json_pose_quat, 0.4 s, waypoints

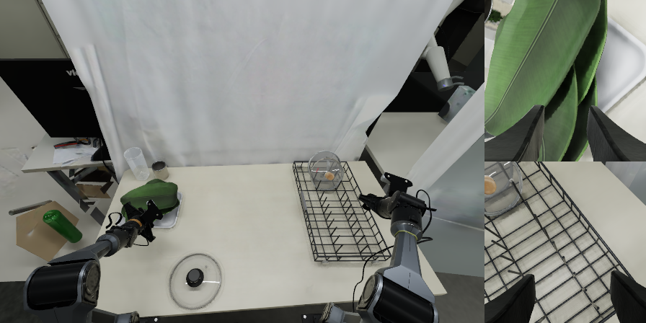R 303 -498 274, 48 -29 -82, -53 -85 -1, 62. L 360 339 129, 71 6 -70, -56 -55 -61, 35. Camera -98 -7 913, 70 -3 -72, -2 -100 3
{"right": {"position": [0.303, -0.498, 0.274], "rotation": [0.078, 0.917, -0.265, 0.287], "gripper": 0.062}, "left": {"position": [0.360, 0.339, 0.129], "rotation": [0.204, -0.819, 0.425, -0.327], "gripper": 0.035}}

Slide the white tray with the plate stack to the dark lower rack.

{"right": {"position": [0.302, -0.497, 0.274], "rotation": [0.080, 0.918, -0.265, 0.285]}, "left": {"position": [0.344, 0.327, 0.127], "rotation": [0.058, -0.918, 0.098, -0.381], "gripper": 0.032}}
